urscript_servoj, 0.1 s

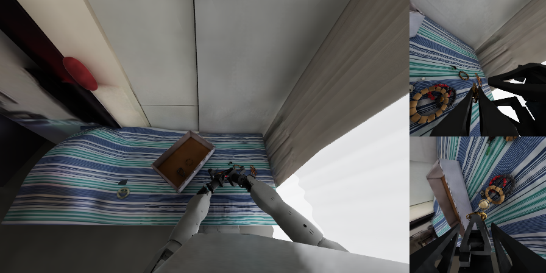R joints 4 -32 35 92 -116 -8 -31, 451 -100 179, 46 45 -76, -62 -46 -64, 59. L joints -6 2 -25 -63 42 -2 30, 465 -89 154, 69 -70 -18, -37 -55 75, 10. Torso joints -205. Base. Camera 159 58 1041, 59 0 -81, 0 -100 0
servoj([0.0647, -0.5527, 0.6105, 1.6117, -2.0194, -0.1466, -0.5487]) # right
rq_move(87) # right
servoj([-0.1068, 0.0356, -0.4310, -1.1071, 0.7256, -0.0363, 0.5155]) # left
rq_move(226) # left
set_torso([-0.205])
set_base([0.000, 0.000, 0.0000])

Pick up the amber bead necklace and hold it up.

servoj([0.0825, -0.5959, 0.6042, 1.6260, -2.0175, -0.1674, -0.5466]) # right
servoj([-0.0989, 0.0393, -0.4280, -1.1040, 0.7300, -0.0230, 0.5211]) # left
rq_move(241) # left
set_base([0.000, 0.000, 0.0004])
